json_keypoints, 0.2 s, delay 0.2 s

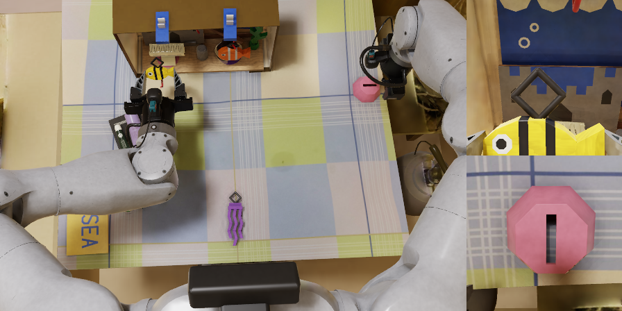R 490 -362 70, 0 0 -100, 100 -4 0, 81. L 492 153 145, 94 3 -33, 3 -100 1, 62. Camera 91 11 1116, 22 -1 -98, -5 -100 0
{"right": {"points": [489.5, -362.4, 189.9, 439.1, -360.5, 69.7, 540.5, -364.4, 70.0]}, "left": {"points": [378.6, 149.5, 184.8, 493.2, 112.0, 145.7, 490.6, 193.6, 145.0]}}

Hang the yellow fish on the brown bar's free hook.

{"right": {"points": [489.6, -362.3, 189.9, 438.7, -360.4, 69.8, 541.1, -364.3, 70.1]}, "left": {"points": [380.1, 101.3, 172.1, 499.8, 82.8, 159.6, 499.0, 123.9, 159.2]}}
